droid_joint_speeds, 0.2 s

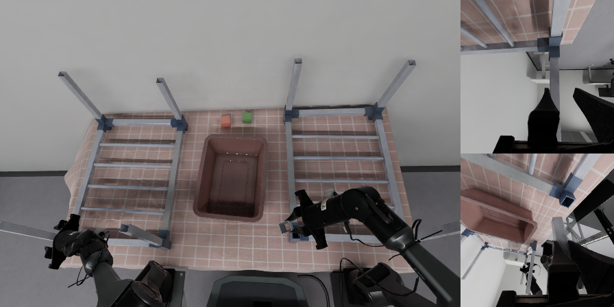R joints 29 66 -48 33 65 90, 138 -98 194, -6 55 -83, -95 -29 -12, 20. L joints 56 63 -23 93 22 71, 111 583 171, 16 85 -51, -98 18 0, 49. Camera 5 -2 941, 42 9 -90, 0 -100 -9

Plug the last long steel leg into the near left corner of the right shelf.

[-0.22, -0.09, 0.08, 0.04, 0.19, 0.51, 1.00, 0.00, 0.00, 0.00, 0.00, 0.00, 0.00, 0.50]
